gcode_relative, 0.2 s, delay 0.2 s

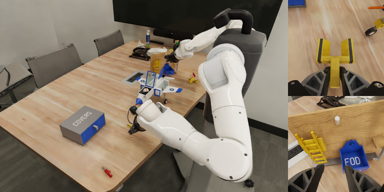R 433 -386 171, 64 -44 -63, -66 -73 -15, 34. L 313 239 84, 48 -40 -78, -32 -91 27, 12. Camera -65 823 744, 42 -71 -56, -86 -51 0

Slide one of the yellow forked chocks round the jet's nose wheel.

T1 G91 G1 X-13.3 Y-4.8 Z-7.1 A1.3 B0.0 C-3.0 S33.4
T2 G91 G1 X1.2 Y-17.0 Z1.0 A0.4 B0.7 C1.3 S0.0
